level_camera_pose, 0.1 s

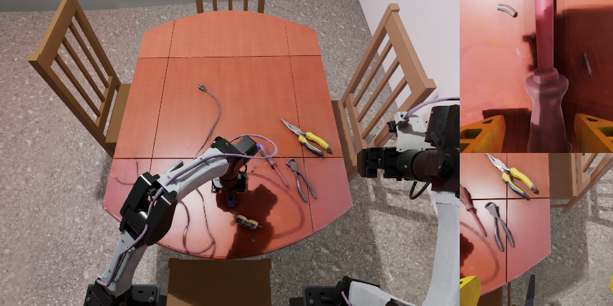R 341 562 284, 2 86 52, 100 -2 0, 94. L -24 858 333, -1 100 -1, 100 1 -2, 52. Camera 876, -2 88 48, 100 3 0
R585641321502586552600498500094 L494715333499600499600501498052

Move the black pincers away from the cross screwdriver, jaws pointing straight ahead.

L494715334498600498600502499053
